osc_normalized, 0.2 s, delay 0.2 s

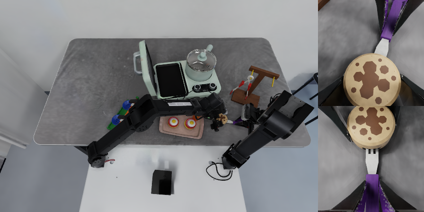R 197 -382 19, 13 50 -85, 96 -27 -1, 15. L 217 -298 15, 6 -71 -70, -100 -8 0, 60. Camera -177 5 860, 49 2 -87, 2 -100 -1

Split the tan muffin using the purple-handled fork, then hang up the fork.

[-0.022, -0.063, 0.006, 0.000, 0.000, 0.000, 1.00, -0.004, 0.000, -0.011, 0.007, 0.001, -0.003, -0.26]
